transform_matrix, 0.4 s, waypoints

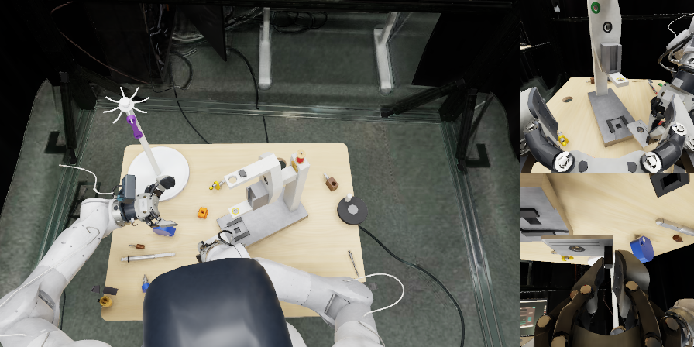R 348 79 101, 42 30 -86, -51 86 5, 9. L 438 149 249, 13 -96 23, -99 -13 1, 126. Camera 17 -44 1255, 44 -3 -90, -1 -100 2
right matrix: -0.750 -0.510 0.421 0.348 -0.417 0.859 0.298 0.079 -0.513 0.048 -0.857 0.101; gripper: 0.009
left matrix: -0.025 -0.992 0.128 0.438 0.231 -0.130 -0.964 0.149 0.973 0.005 0.232 0.249; gripper: 0.126

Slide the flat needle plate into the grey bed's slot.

right matrix: -0.744 -0.442 0.501 0.379 -0.371 0.897 0.241 0.087 -0.556 -0.007 -0.831 0.059; gripper: 0.000
left matrix: -0.033 -0.990 0.135 0.437 0.230 -0.139 -0.963 0.150 0.973 0.000 0.232 0.250
